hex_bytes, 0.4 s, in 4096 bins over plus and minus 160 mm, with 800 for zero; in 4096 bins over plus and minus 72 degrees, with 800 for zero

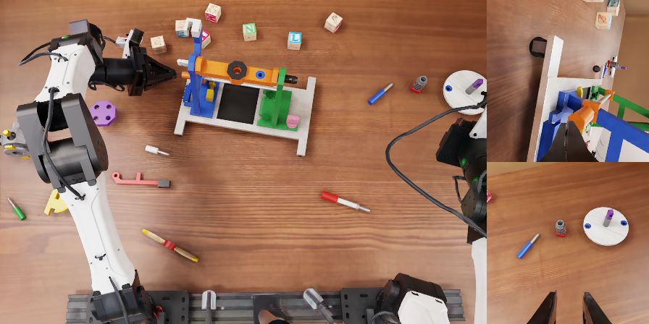R 374 652 266, 22 62 75, 96 1 -28, 18. L -172 819 465, 89 41 21, 40 -91 10, 0. Camera 886, -1 95 30, 100 1 0

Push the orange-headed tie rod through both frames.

800800800800800800D247BF8288657F87FE801FFF
